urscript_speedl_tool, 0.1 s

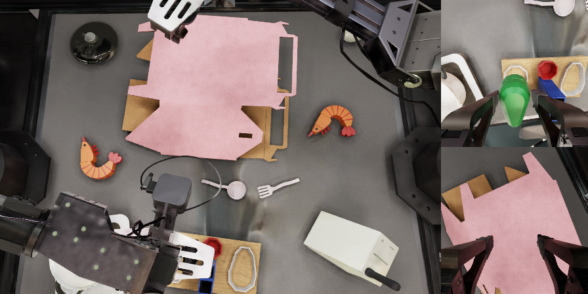R -72 498 346, -21 97 9, 48 3 88, 52. L -92 572 -40, 0 100 0, 98 0 -17, 43. Camera 698, -1 97 24, 100 1 0

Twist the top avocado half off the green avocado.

speedl(in_tool([0.000, 0.000, 0.000, 0.00, 0.00, 0.00]), a=5) # right
rq_move(0) # right
speedl(in_tool([-0.011, -0.004, 0.055, 0.02, 0.00, -0.06]), a=5) # left
rq_move(255) # left
